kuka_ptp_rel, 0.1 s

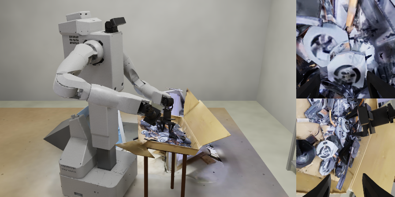R joints -62 -73 87 104 17 39 26, 501 -231 220, 9 72 -69, 35 62 70, 44. L joints 21 22 -45 -92 -45 17 76, 506 -16 47, 6 -32 -95, -91 36 -18, 64. Camera 961 -1655 914, -32 88 -34, 94 34 0

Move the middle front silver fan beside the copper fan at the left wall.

L: GRIP(65.3)
